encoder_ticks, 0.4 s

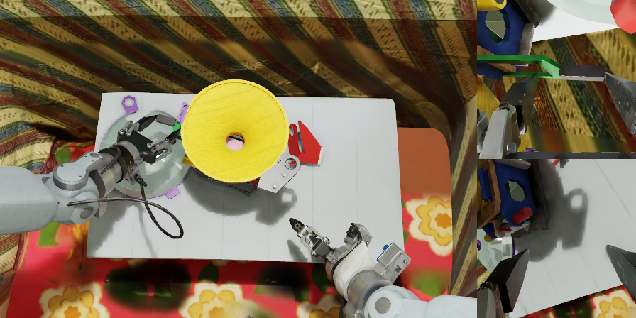R joints -5 23 -94 123 133 31 6, 315 -119 100, 55 47 -69, -33 -64 -69, 72. L joints -26 -39 117 -101 82 26 14, 513 175 113, 68 -44 -59, 45 88 -13, 61. Camera 117 -5 1316, 27 2 -96, 7 -100 0
1995,2309,980,3450,3564,2403,2112,72,1753,1599,3382,899,2980,2343,2203,61

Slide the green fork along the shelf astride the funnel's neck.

1995,2309,980,3450,3564,2403,2112,72,1768,1604,3370,909,3012,2347,2179,60
